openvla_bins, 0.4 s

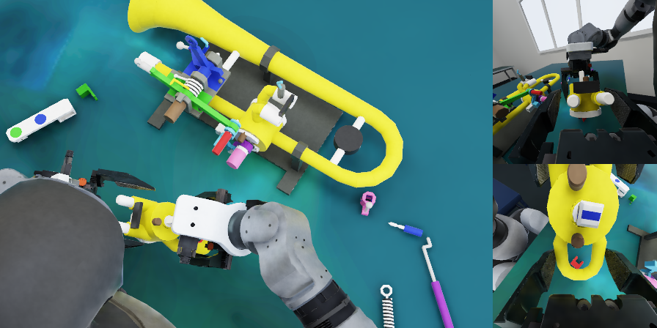R -79 90 875, -69 6 72, 17 -96 24, 67. L -137 67 819, 99 16 -3, -16 96 -22, 67. Camera 949, 0 -36 -93

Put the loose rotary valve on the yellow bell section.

128 128 128 128 128 128 148 128 132 137 128 128 128 206
